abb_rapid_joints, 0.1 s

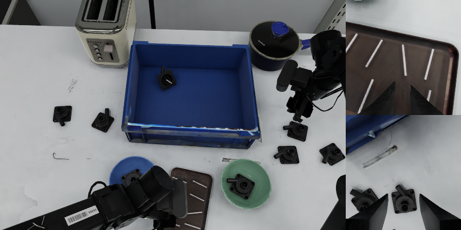R joints 2 114 119 -87 -4 -59, 403 -283 126, 9 9 -99, 87 -49 3, 39. L joints -54 77 40 -23 17 28, 133 22 35, 2 -56 -83, -100 -4 0, 16. Camera 41 32 776, 44 1 -90, 3 -100 0
T_ROB_R: MoveAbsJ [1.8,113.6,119.1,-87.3,-3.6,-58.9], vmax, fine, tool0;
T_ROB_R: g_MoveTo 38.5;
T_ROB_L: MoveAbsJ [-53.8,76.5,39.6,-22.8,16.9,28.3], vmax, fine, tool0;
T_ROB_L: g_MoveTo 16.1;

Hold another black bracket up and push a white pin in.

T_ROB_R: MoveAbsJ [-1.9,111.9,114.4,-86.7,-2.7,-66.2], vmax, fine, tool0;
T_ROB_R: g_MoveTo 38.2;
T_ROB_L: g_MoveTo 15.5;
